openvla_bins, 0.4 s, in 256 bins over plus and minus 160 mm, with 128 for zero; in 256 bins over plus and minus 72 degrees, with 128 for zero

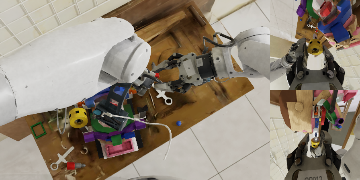R 50 -27 889, -91 23 33, 17 96 -20, 35. L -1 -26 827, 12 16 98, -87 -46 18, 50. Camera 1114, 0 -26 -97

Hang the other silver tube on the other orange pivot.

130 127 129 128 128 128 73 129 126 131 127 127 128 79
